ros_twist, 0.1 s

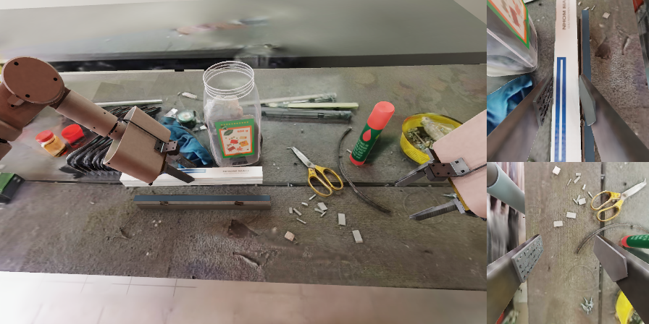R 474 -389 150, 1 37 -93, 100 0 1, 70. L 563 99 106, 1 -58 -82, -100 -4 1, 33. Camera 254 -78 573, 59 7 -80, 4 -100 -5

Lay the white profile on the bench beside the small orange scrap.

right_twist: {linear: {x: 0.000, y: 0.000, z: 0.000}, angular: {x: 0.00, y: 0.00, z: 0.00}}
right_gripper: {position: 0.070}
left_twist: {linear: {x: -0.141, y: -0.253, z: -0.009}, angular: {x: 0.00, y: 0.00, z: 0.00}}
left_gripper: {position: 0.020}
